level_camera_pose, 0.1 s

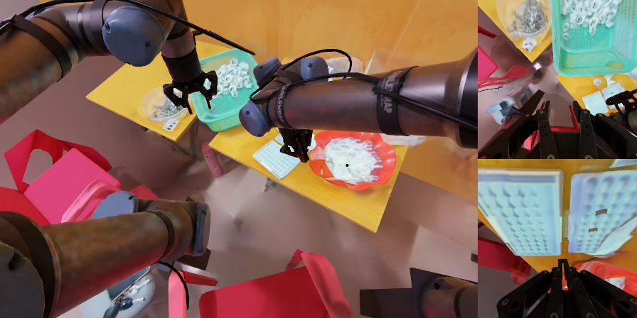R 138 627 376, 36 85 -39, 74 0 67, 7. L -167 437 453, -1 100 0, 96 1 28, 51. Camera 657, -10 85 52, 99 12 0
R534657344536585461574500567007 L458609363499600500596501528051

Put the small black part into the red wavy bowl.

R534651345534586462574500567000 L458609363499600499596501528050
